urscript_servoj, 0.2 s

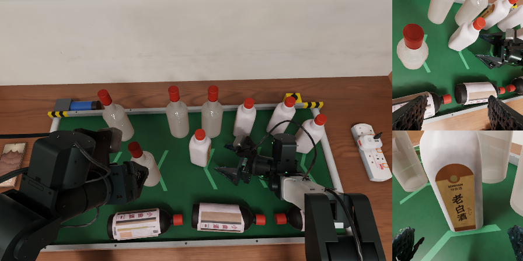R joints -1 106 45 21 -64 -30, 380 -106 109, 35 89 -30, 90 -41 -13, 85. L joints -28 71 92 -72 7 -29, 252 100 349, 52 -38 -77, -11 -92 38, 58. Camera 78 -37 843, 48 1 -88, -1 -100 -2
servoj([-0.0125, 1.8523, 0.7767, 0.3654, -1.1128, -0.5162]) # right
rq_move(27) # right
servoj([-0.4849, 1.2305, 1.6132, -1.2616, 0.1187, -0.5123]) # left
rq_move(99) # left

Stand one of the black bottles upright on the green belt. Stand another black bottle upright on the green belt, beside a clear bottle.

servoj([-0.0751, 1.6802, 0.8430, -0.0677, -1.0786, -0.8800]) # right
rq_move(25) # right
servoj([-0.4726, 1.2909, 1.6057, -1.3205, 0.1847, -0.2814]) # left
rq_move(84) # left
